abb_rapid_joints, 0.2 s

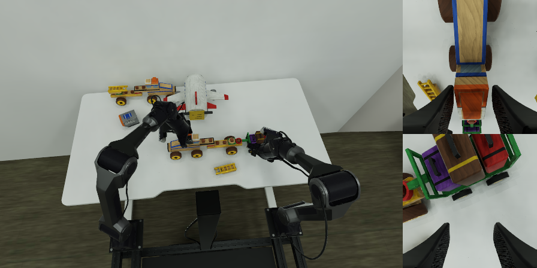R joints 10 83 -34 3 29 31, 267 -252 81, 30 8 -95, -37 -91 -19, 49. L joints -30 112 -90 -17 62 -114, 343 41 133, 1 -34 -94, 100 2 0, 43. Camera -145 19 1007, 50 -3 -87, -7 -100 -1
T_ROB_R: MoveAbsJ [10.1,83.0,-34.5,3.5,29.0,30.7], vmax, fine, tool0;
T_ROB_R: g_MoveTo 48.8;
T_ROB_L: MoveAbsJ [-30.3,112.3,-89.9,-17.1,61.8,-114.2], vmax, fine, tool0;
T_ROB_L: g_MoveTo 42.6;

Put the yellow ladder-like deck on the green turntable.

T_ROB_R: MoveAbsJ [11.5,85.5,-32.4,9.3,31.8,37.4], vmax, fine, tool0;
T_ROB_R: g_MoveTo 49.7;
T_ROB_L: g_MoveTo 43.5;
